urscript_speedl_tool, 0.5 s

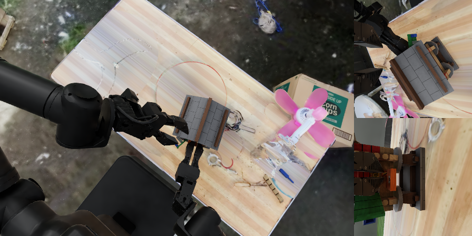R 77 864 52, 29 50 81, -94 0 34, 9. L 7 685 66, 56 80 -22, 70 -32 63, 41. Camera 985, 0 98 18, 100 0 0

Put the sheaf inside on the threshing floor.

speedl(in_tool([-0.011, 0.000, 0.019, 0.00, 0.00, 0.00]), a=5) # right
rq_move(255) # right
speedl(in_tool([0.000, 0.000, 0.000, 0.00, 0.00, 0.00]), a=5) # left
rq_move(155) # left
